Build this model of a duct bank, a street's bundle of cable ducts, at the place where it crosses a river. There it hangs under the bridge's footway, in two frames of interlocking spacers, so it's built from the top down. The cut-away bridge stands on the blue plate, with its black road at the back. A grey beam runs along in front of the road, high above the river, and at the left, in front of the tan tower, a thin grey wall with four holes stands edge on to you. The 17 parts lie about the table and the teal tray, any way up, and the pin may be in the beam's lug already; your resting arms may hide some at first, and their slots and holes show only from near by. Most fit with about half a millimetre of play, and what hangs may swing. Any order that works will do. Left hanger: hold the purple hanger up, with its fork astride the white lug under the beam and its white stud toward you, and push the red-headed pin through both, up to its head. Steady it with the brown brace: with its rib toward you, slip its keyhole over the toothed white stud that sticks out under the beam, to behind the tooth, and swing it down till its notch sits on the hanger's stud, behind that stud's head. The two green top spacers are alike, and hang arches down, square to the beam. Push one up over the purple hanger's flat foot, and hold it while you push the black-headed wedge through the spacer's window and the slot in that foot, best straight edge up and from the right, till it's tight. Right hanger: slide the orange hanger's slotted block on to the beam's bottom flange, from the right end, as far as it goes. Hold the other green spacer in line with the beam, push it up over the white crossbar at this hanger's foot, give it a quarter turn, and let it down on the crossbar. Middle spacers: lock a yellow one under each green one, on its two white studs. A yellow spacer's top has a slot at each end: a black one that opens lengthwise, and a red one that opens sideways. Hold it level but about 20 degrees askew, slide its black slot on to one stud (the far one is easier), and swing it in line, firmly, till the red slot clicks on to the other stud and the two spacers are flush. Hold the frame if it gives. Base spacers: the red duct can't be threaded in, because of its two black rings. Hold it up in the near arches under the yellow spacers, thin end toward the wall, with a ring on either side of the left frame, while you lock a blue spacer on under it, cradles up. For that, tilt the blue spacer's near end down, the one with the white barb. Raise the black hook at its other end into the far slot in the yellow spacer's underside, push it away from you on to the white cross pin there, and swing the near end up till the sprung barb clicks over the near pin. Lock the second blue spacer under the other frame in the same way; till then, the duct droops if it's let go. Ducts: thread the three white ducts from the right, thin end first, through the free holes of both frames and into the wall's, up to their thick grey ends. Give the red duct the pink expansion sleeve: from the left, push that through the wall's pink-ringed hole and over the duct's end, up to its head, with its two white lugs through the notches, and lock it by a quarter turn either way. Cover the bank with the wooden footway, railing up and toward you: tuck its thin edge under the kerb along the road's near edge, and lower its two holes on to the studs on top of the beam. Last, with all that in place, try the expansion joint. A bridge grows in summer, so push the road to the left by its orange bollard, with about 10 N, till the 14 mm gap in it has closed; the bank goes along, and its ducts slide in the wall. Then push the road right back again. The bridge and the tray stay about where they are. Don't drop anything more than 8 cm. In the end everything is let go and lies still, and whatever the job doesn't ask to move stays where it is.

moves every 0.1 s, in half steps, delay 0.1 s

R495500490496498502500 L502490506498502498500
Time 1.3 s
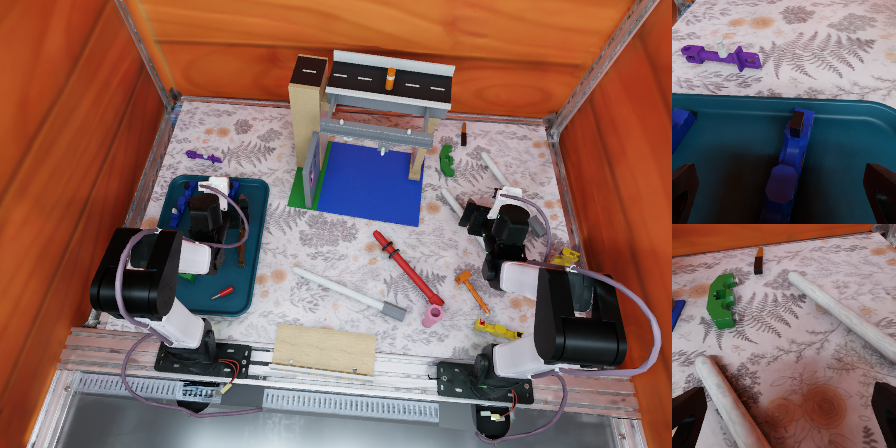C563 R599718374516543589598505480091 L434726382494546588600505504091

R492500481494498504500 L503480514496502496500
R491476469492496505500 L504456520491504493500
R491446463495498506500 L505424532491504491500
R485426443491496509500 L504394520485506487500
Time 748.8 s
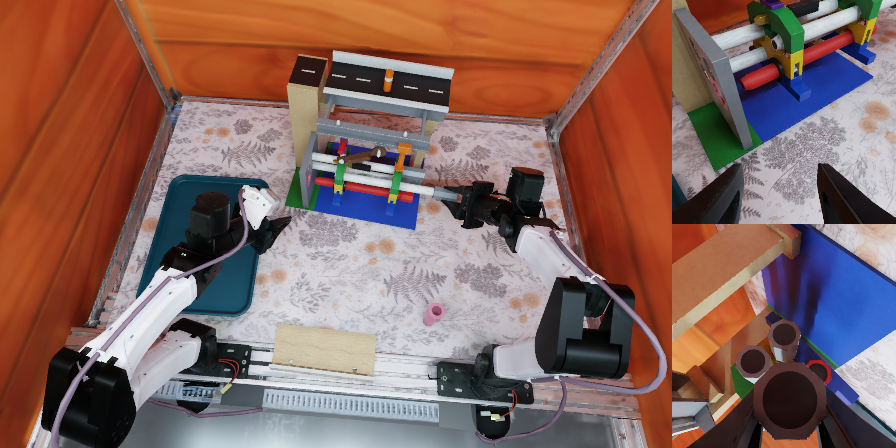C563 R568704372442551564486571431028 L477697355566542562569500427042

R486512503496500502490
R486514503
R490514503
R488514503
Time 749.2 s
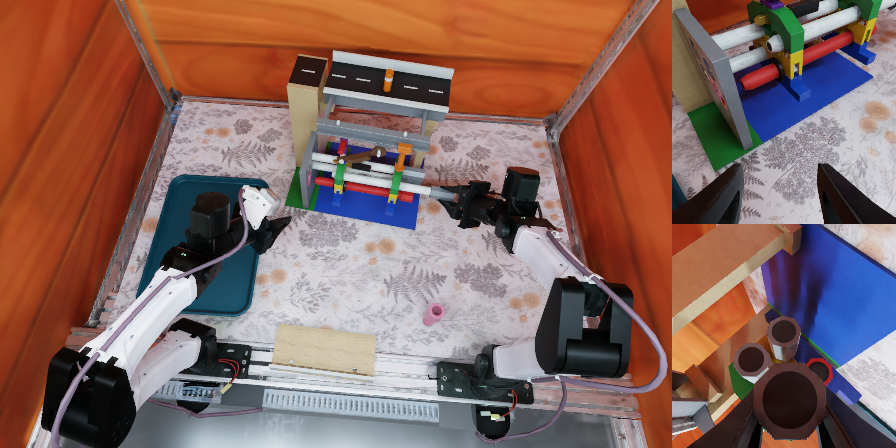C563 R566704373442551564486571431028 L477697355566542562569500427042

R486516503
R482516505
R484516503
R487512507
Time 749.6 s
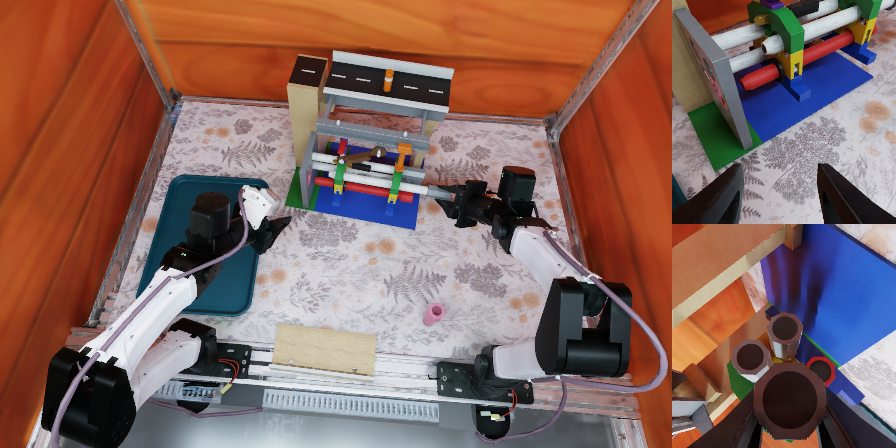C563 R564704373442551564486571431028 L477697355566542562569500427042

R487508509496500502490
R487504511
R485502513500500502490
R485498515
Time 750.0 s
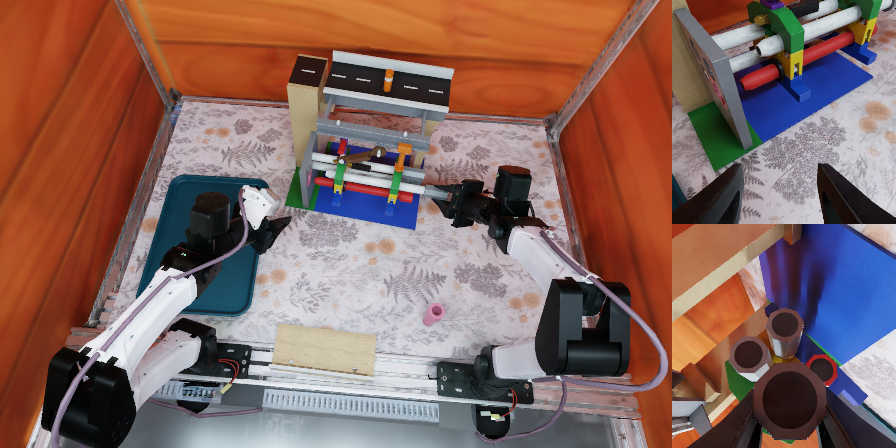C563 R562704373442551564486571431028 L477697355566542562569500427042

R483498517
R481500518
R479500518
R483498517
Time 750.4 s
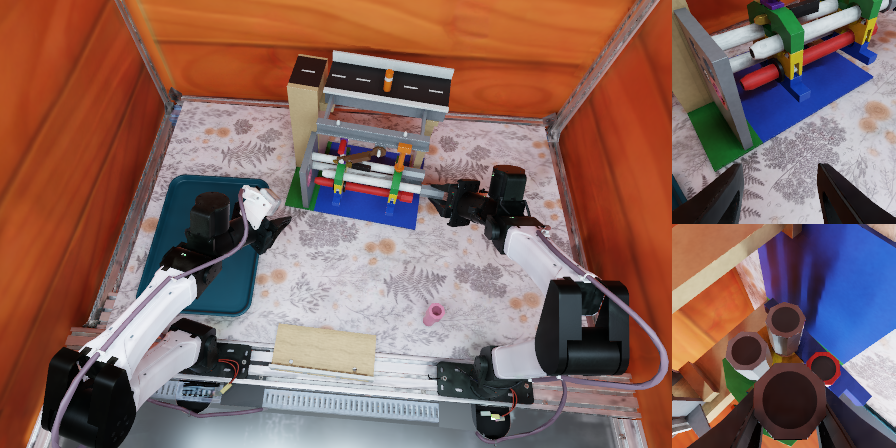C563 R560704373442551564486571431028 L477697355566542562569500427042

R483498517
R483498517
R479500518
R483498517
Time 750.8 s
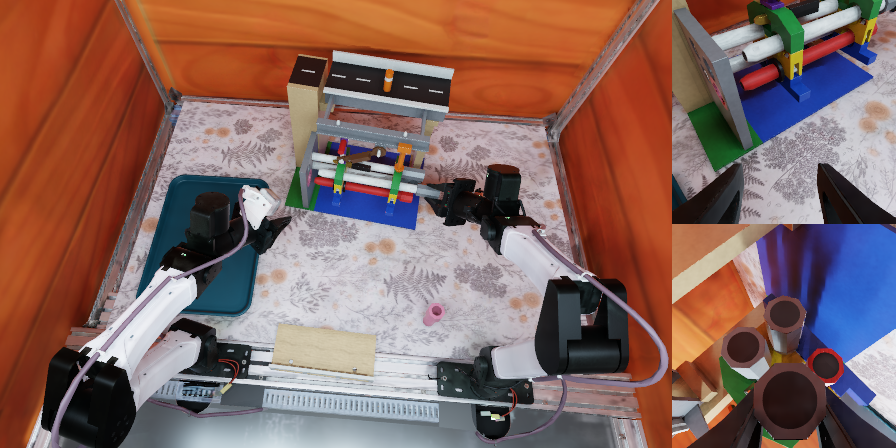C563 R558704374442551564486571431028 L477697355566542562569500427042

R481498518
R481498518
R478498520
R482498520
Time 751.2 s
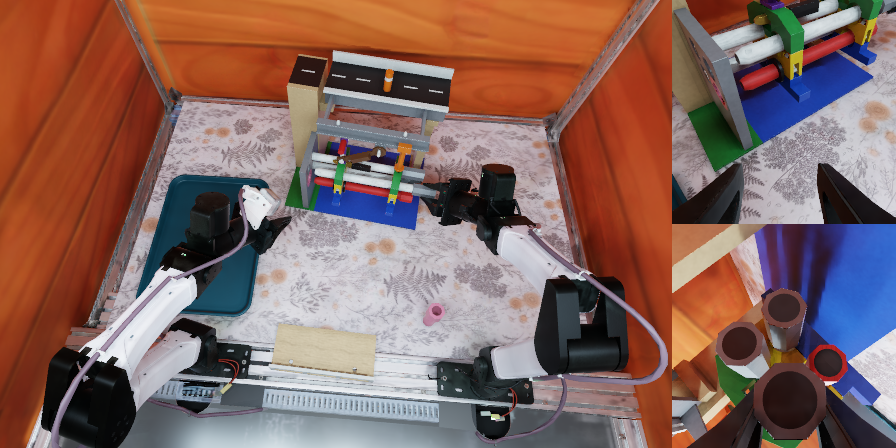C563 R555704374442551564486571431028 L477697355566542562569500427042

R481498518
R479498516
R477498516
R481498516
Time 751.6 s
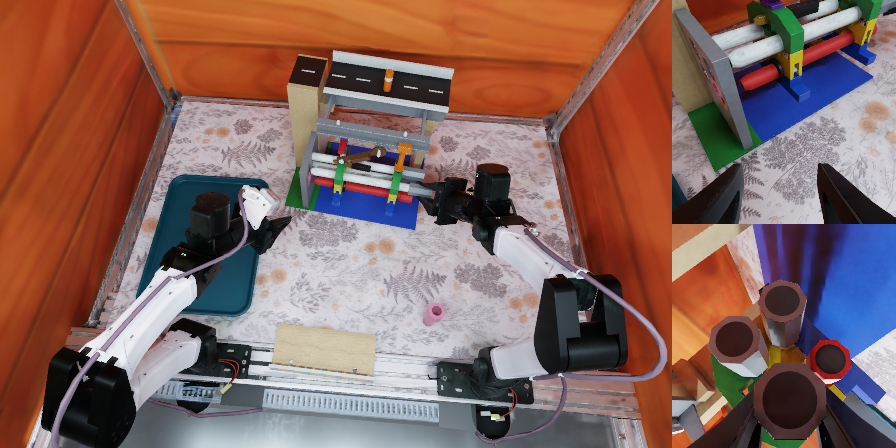C563 R553704375442550564486571431028 L477697355566542562569500427042

R481498516
R479498516
R475500514
R479500514
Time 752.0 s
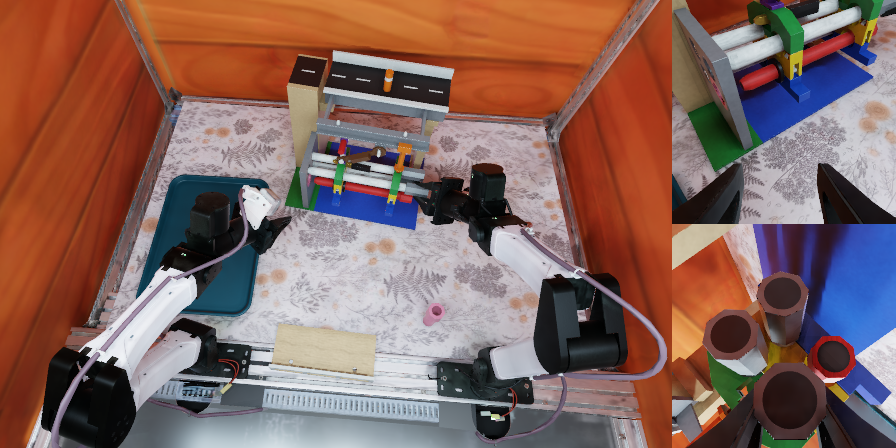C563 R551704375443550565485571431028 L477697355566542562569500427042

R479500514
R477500512
R479500512
R483500511
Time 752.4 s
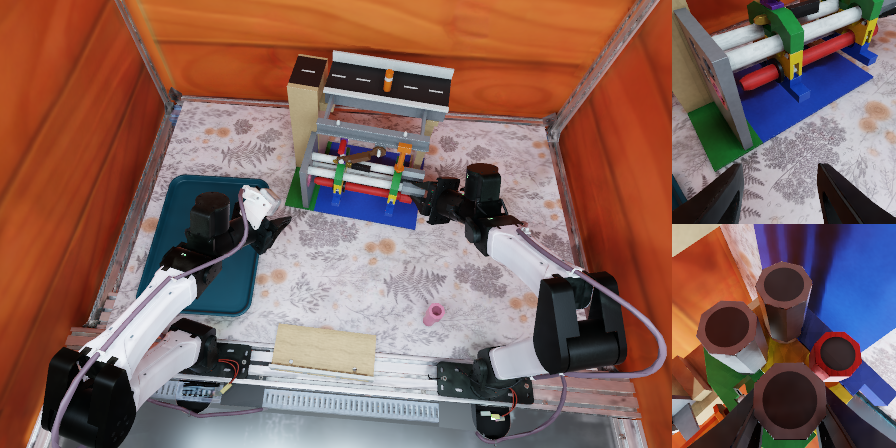C563 R549704375443550565485572432028 L477697355566542562569500427042

R487500511
R489502511
R491500509
R496500504
